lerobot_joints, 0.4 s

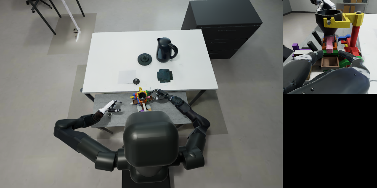R joints -37 -38 47 11 41 3 9, 466 -61 69, -21 94 -25, 98 22 -1, 30, tips -1 99 167, -3 151 182, -10 98 117, -31 99 119, -48 100 120. L joints -59 67 -108 -9 -43 -20 31, 379 208 60, -13 -86 -49, 99 -15 0, 54, tips -7 104 159, -6 179 167, 8 110 110, 33 113 109, 41 114 111. Camera 40 24 1092, 40 1 -92, -2 -100 -2
{"right_j1.pos": -37.0, "right_j2.pos": -37.8, "right_j3.pos": 46.5, "right_j4.pos": 10.6, "right_j5.pos": 41.4, "right_j6.pos": 3.5, "right_j7.pos": 9.1, "right_grip.pos": 33, "right_thumb_x.pos": -0.6, "right_thumb_y.pos": 99.2, "right_thumb_z.pos": 166.6, "right_index_x.pos": -3.1, "right_index_y.pos": 150.7, "right_index_z.pos": 181.6, "right_middle_x.pos": -9.6, "right_middle_y.pos": 97.7, "right_middle_z.pos": 117.0, "right_ring_x.pos": -30.6, "right_ring_y.pos": 98.9, "right_ring_z.pos": 118.9, "right_little_x.pos": -47.8, "right_little_y.pos": 100.4, "right_little_z.pos": 120.4, "left_j1.pos": -58.8, "left_j2.pos": 67.3, "left_j3.pos": -107.6, "left_j4.pos": -8.6, "left_j5.pos": -43.0, "left_j6.pos": -20.2, "left_j7.pos": 30.7, "left_grip.pos": 61, "left_thumb_x.pos": -7.3, "left_thumb_y.pos": 104.4, "left_thumb_z.pos": 159.4, "left_index_x.pos": -6.3, "left_index_y.pos": 179.2, "left_index_z.pos": 166.9, "left_middle_x.pos": 7.8, "left_middle_y.pos": 109.5, "left_middle_z.pos": 109.6, "left_ring_x.pos": 32.7, "left_ring_y.pos": 112.7, "left_ring_z.pos": 109.3, "left_little_x.pos": 41.3, "left_little_y.pos": 114.3, "left_little_z.pos": 110.9}

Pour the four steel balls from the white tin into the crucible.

{"right_j1.pos": -37.0, "right_j2.pos": -37.8, "right_j3.pos": 46.5, "right_j4.pos": 10.6, "right_j5.pos": 41.4, "right_j6.pos": 3.5, "right_j7.pos": 9.1, "right_grip.pos": 40, "right_thumb_x.pos": -0.6, "right_thumb_y.pos": 99.7, "right_thumb_z.pos": 166.3, "right_index_x.pos": -3.1, "right_index_y.pos": 150.4, "right_index_z.pos": 181.6, "right_middle_x.pos": -9.6, "right_middle_y.pos": 97.7, "right_middle_z.pos": 117.0, "right_ring_x.pos": -30.6, "right_ring_y.pos": 98.9, "right_ring_z.pos": 118.9, "right_little_x.pos": -47.8, "right_little_y.pos": 100.4, "right_little_z.pos": 120.4, "left_j1.pos": -48.7, "left_j2.pos": 72.0, "left_j3.pos": -100.0, "left_j4.pos": -2.7, "left_j5.pos": -34.9, "left_j6.pos": -21.8, "left_j7.pos": 27.1, "left_grip.pos": 67, "left_thumb_x.pos": -7.3, "left_thumb_y.pos": 104.7, "left_thumb_z.pos": 159.3, "left_index_x.pos": -6.3, "left_index_y.pos": 178.7, "left_index_z.pos": 167.0, "left_middle_x.pos": 7.8, "left_middle_y.pos": 109.5, "left_middle_z.pos": 109.6, "left_ring_x.pos": 32.7, "left_ring_y.pos": 112.7, "left_ring_z.pos": 109.3, "left_little_x.pos": 41.3, "left_little_y.pos": 114.3, "left_little_z.pos": 110.9}
